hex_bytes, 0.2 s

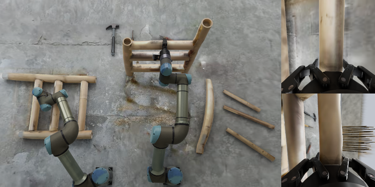R 192 1643 929, 1 44 90, 0 -90 44, 74. L -707 2138 616, 21 98 0, -98 21 0, 88. Camera 2158, 1 95 31, 100 -1 0

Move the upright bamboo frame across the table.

80A8028008008008008FC7FB8028008008008000BB
